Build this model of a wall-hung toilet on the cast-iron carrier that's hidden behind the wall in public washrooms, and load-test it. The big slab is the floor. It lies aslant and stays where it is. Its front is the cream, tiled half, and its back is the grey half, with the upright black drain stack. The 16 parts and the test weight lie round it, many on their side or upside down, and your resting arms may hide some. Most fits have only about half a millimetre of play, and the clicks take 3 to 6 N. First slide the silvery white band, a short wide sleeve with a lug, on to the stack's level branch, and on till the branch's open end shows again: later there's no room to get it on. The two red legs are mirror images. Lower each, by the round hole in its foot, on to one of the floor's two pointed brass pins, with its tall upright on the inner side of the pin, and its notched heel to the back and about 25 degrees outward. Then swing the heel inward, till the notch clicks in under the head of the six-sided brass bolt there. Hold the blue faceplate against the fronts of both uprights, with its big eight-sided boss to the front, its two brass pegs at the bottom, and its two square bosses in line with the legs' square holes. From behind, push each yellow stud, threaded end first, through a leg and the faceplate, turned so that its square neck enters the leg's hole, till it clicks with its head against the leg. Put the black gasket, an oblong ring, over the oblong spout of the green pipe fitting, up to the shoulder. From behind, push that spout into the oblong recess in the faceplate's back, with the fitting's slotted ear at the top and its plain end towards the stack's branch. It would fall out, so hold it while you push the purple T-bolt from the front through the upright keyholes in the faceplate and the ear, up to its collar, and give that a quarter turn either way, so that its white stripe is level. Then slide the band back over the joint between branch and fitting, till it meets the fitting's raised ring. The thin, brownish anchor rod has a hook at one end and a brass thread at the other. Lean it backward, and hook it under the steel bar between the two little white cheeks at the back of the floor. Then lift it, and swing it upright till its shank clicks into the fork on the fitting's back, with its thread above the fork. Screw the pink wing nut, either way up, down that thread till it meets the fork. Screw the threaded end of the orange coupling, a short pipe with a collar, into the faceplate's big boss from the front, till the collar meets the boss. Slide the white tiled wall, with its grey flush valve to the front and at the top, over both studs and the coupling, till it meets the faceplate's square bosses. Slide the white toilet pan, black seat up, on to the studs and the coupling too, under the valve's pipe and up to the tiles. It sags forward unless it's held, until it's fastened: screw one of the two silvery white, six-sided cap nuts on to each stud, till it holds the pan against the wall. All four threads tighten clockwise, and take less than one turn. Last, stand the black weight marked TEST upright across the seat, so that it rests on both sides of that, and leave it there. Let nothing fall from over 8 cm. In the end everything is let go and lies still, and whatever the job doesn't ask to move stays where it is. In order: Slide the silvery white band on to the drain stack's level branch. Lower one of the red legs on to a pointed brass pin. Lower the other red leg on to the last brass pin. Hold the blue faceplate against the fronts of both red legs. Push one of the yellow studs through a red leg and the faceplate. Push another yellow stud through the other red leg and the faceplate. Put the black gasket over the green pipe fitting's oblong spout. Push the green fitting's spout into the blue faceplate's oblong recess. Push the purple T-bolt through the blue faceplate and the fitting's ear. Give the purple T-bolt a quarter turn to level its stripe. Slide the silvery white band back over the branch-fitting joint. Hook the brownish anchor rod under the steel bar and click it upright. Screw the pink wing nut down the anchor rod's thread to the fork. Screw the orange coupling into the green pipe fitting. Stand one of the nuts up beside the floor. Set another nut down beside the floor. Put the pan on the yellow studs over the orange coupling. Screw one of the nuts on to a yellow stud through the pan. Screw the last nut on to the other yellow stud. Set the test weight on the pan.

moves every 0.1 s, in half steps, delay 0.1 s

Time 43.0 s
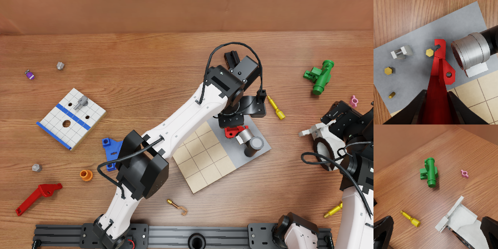C569 R603658317533559574583520448094 L530688326525597502506500400022

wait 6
L502504499
L503506497
L501508497
L501510497
L500508500
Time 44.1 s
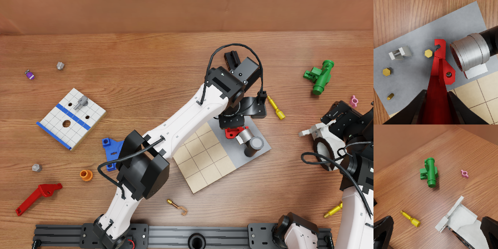C569 R603658317533559574583520448094 L530689326524597502505500400022

L500506500
L500508500
L500508500
L500506500
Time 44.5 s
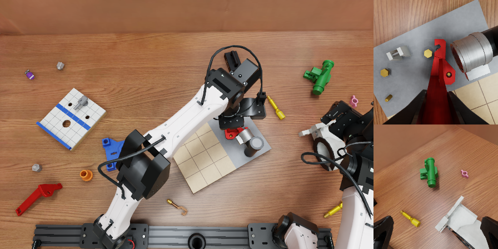C569 R603658317533559574583520448094 L531691326524597501506500400022

L500506500
hold
hold
hold
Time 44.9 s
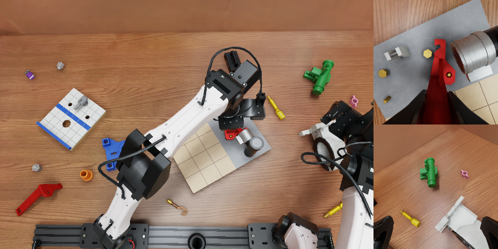C569 R603658317533559574583520448094 L531692326524597501506500400022

hold
L495504504
L493510508502496499490
L491508509
L494502505502488499490
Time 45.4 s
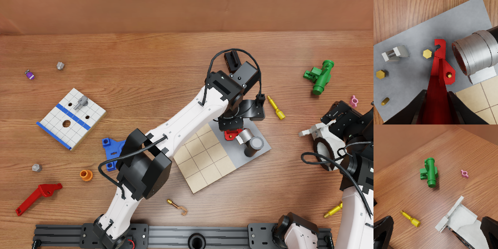C569 R603658317533559574583520448094 L531694326524597501506500400022

L496500500502480499490
L494502501500470500490
L492502501501466502490
L492500501501464502490
